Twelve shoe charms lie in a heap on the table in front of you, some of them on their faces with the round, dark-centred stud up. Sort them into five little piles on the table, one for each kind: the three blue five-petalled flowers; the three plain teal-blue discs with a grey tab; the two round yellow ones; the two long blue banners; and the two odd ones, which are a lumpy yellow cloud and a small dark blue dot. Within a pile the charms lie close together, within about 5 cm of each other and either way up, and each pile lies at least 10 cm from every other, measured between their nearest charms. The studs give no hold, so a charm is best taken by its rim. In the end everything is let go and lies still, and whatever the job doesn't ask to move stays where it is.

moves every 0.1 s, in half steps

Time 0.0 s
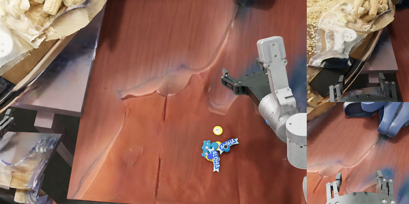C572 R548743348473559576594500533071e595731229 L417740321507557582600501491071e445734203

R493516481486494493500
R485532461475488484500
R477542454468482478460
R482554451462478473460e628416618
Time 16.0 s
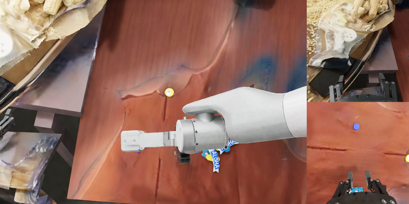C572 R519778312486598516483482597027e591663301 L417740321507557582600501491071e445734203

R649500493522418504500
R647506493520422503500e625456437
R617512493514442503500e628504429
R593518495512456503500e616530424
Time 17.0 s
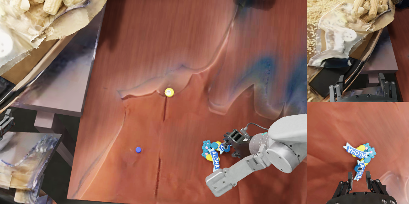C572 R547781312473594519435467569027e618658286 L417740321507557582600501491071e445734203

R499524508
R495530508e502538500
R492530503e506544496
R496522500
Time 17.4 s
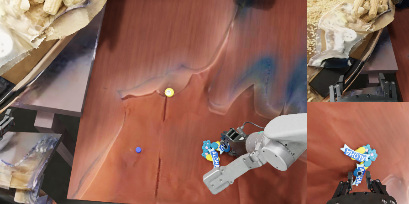C572 R546785314473594519435467569027e618663287 L417740321507557582600501491071e445734203

R500514498
R498508500e511524489
R498508502e515528485
R500506498500502500483
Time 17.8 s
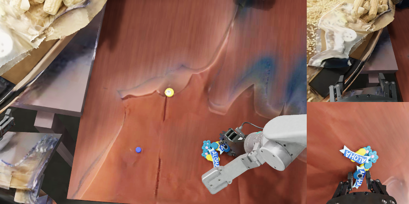C572 R545787314473594520435467569025e620667285 L417740321507557582600501491071e445734203

R502504498500502500483
R502502498500500500488
R500502498500500500491
R500502498500500500491
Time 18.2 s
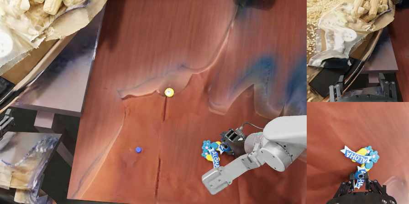C572 R546787314473594520435467569019e620667285 L417740321507557582600501491071e445734203

R500502498500500500492
R504490496
R506480494
R510468495
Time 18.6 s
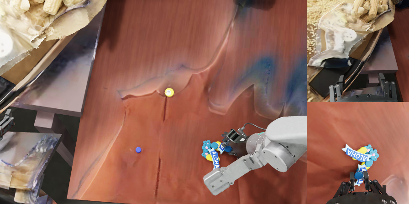C572 R547785313473594519435467569019e622666283 L417740321507557582600501491071e445734203

R511462493e537500461
R506476496e528508470
R500492496
R500500496
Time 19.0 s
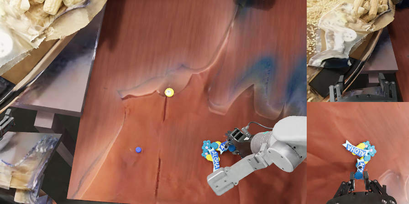C572 R548781313473594520435467569019e625666279 L417740321507557582600501491071e445734203

hold
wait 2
R508496533494506494490
R517492565489510489490
R524486612487514483490
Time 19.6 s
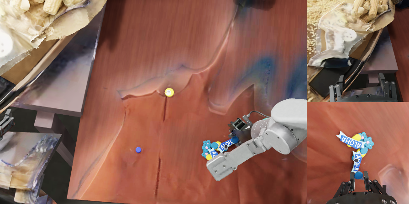C572 R551780320479597514437476574019e622666283 L417740321507557582600501491071e445734203

R532488633484518479490
R527498644486518479490e421516562
R530514639486518477490e407532561
R519540590485516483490
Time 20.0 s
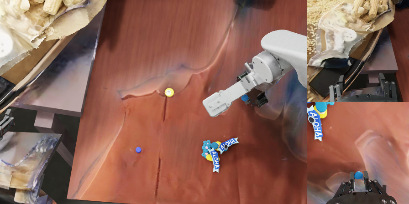C572 R558781346496600504445495583019e607668294 L417740321507557582600501491071e445734203

R508554551489512487490
R505544516493506491490
R500524502
R500510498500500500514
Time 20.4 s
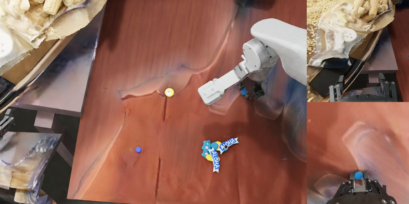C572 R559788350500600500448501586019e599674298 L417740321507557582600501491071e445734203

R498504498500500500508
R498502500500500500506
hold
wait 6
R500488500
